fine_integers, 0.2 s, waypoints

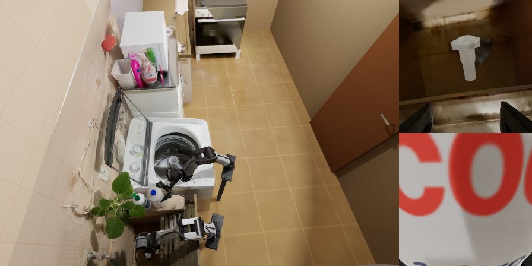R 408 148 612, 42 91 -2, 91 -42 -1, 77. L 380 415 499, 31 13 -94, 21 -97 -6, 56. Camera 59 395 1939, 14 -50 -85, -96 -27 0
40778,14840,61225,-15422,-9699,-14984,7679,37966,41532,49867,-29870,-3077,-5048,5561

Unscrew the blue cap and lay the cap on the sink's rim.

38869,15207,61590,-14622,-10833,-16199,5394,34536,37132,56908,-29995,-561,-5323,5442
